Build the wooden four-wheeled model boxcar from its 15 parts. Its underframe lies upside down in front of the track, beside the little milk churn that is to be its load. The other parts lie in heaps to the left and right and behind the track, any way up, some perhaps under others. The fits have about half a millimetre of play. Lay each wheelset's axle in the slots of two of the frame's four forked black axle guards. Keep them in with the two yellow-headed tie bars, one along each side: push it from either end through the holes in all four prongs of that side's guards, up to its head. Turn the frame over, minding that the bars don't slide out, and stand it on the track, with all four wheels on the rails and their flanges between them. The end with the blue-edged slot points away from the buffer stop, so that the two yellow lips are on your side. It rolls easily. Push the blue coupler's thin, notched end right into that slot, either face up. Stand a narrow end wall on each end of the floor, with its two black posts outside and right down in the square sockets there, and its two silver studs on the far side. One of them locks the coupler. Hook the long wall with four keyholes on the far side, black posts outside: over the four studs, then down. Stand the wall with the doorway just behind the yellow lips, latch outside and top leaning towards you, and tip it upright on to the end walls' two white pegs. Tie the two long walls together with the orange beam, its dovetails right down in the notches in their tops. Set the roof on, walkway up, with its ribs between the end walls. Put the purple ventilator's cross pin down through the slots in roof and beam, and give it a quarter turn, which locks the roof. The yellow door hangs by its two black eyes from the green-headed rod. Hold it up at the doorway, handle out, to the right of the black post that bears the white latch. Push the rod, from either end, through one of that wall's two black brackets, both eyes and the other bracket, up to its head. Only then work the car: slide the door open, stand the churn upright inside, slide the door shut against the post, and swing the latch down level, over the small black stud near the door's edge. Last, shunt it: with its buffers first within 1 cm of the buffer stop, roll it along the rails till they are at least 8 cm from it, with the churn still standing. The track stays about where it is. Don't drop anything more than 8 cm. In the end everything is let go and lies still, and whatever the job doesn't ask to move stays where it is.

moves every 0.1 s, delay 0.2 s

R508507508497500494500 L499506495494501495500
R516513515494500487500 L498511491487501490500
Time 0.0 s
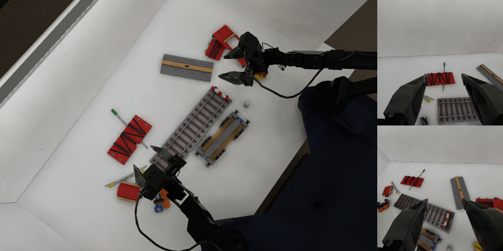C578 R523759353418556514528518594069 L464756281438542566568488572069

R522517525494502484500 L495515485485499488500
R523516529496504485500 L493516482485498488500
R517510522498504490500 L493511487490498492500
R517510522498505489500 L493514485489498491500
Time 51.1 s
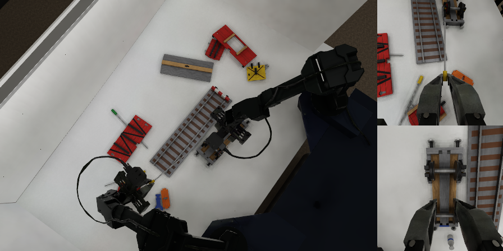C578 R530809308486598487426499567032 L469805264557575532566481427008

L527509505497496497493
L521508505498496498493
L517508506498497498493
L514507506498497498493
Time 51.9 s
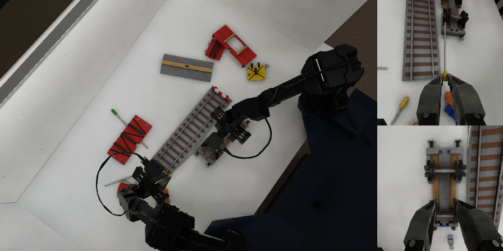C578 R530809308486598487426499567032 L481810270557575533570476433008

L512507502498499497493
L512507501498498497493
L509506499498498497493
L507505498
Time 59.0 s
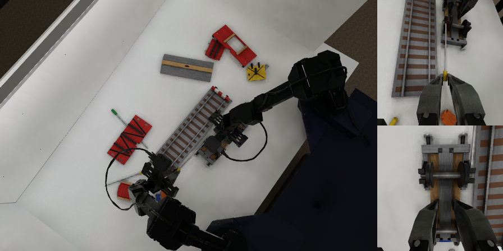C578 R529819306486598487426499567024 L488813274559572536572473436008

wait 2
L502499502
L503499504
L504499505
L505498505
L505498505
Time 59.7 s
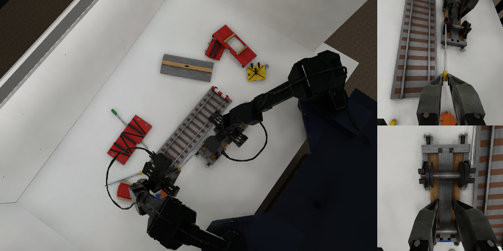C578 R529819306486598487426499567024 L489813275559572536572473437008

L505498505499500501493
L504498505
L504498506
L505499506
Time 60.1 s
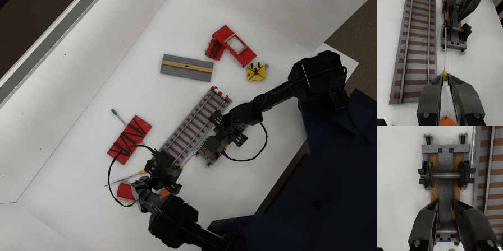C578 R529819306486598487426499567024 L490812277559572536573472437008

L505499506
L505499506
L505499506
L505499506
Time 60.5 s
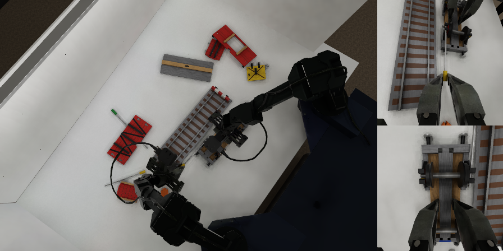C578 R529819306486598487426499567024 L492812279559573536573472437008

L504499505
L504499505
L504499506
L505499505
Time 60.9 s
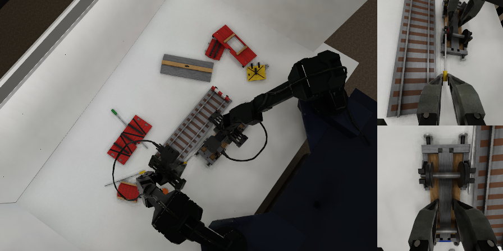C578 R529819306486598487426499567024 L494812281559573536573472437008

L505499506
L505499506
L504499506
L505499505
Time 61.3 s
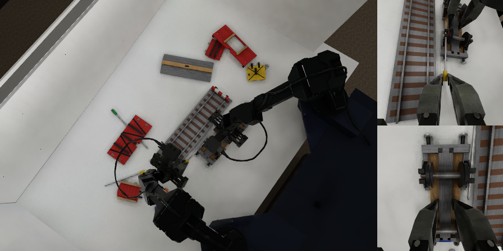C578 R529819306486598487426499567024 L496812283559573536573472437008

L504499506
L505499505
L505499505
L505499506
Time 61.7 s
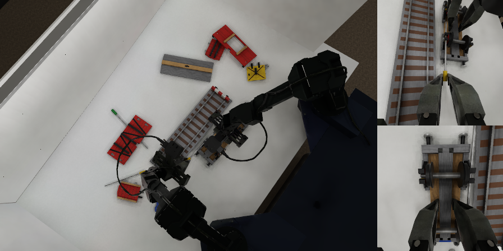C578 R529819306486598487426499567024 L497812285559573536573472437008

L505499506
L505499506
L505499506
L505499505
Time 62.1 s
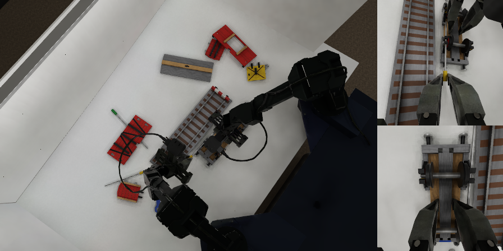C578 R529819306486598487426499567024 L499812286559573536573472437008

L505499506
L505499506
L505499505
L504499506
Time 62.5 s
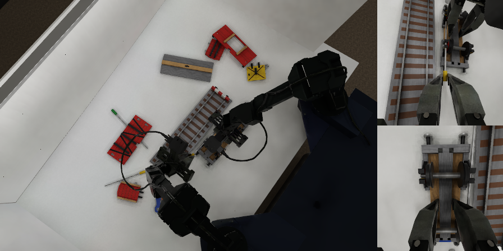C578 R529819306486598487426499567024 L501812288559573536573472437008

L505499506
L505499507
L505499507
L505499507
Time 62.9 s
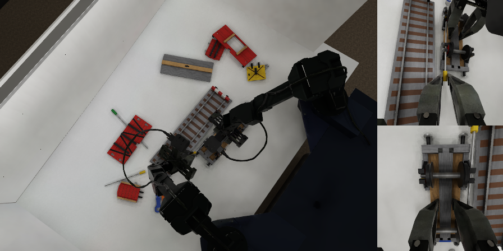C578 R529819306486598487426499567024 L502812290559573536573472437008

L506499506
L503499505
L502499503
L502500502
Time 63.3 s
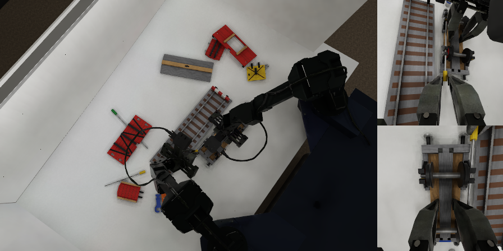C578 R529819306486598487426499567024 L504812292558573536573472438008

L501500502
L501499502
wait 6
L499499501499501502494
L500499501
L500499501499501502494
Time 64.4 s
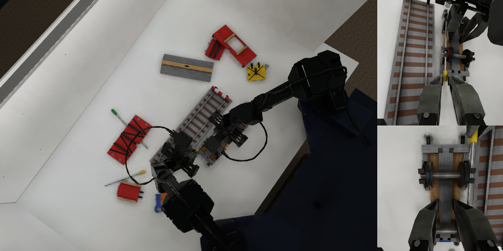C578 R529819306486598487426499567024 L504812292558573535573472437008

L499499501
hold
L500500501
L501500502
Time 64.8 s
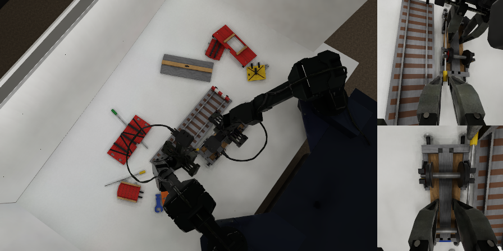C578 R529819306486598487426499567024 L505812293558574534573473437008

L501500502
L502500503
L502500503
L503500503
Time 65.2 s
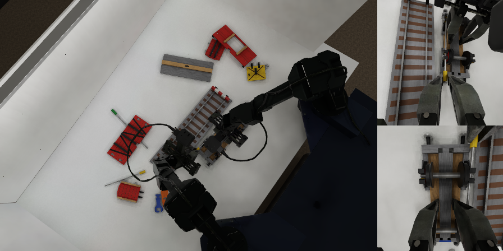C578 R529819306486598487426499567024 L505812293557575534573473437008

L504500504
L505500505
L506500506
L506500506
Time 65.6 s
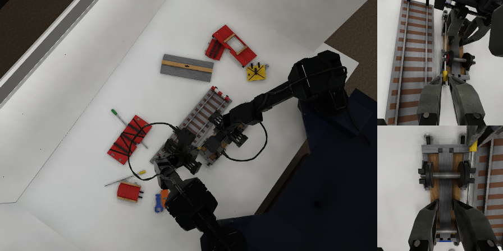C578 R529819306486598487426499567024 L506812294557575534573473437008

L506500506
L505500506
L505501506
L505501506
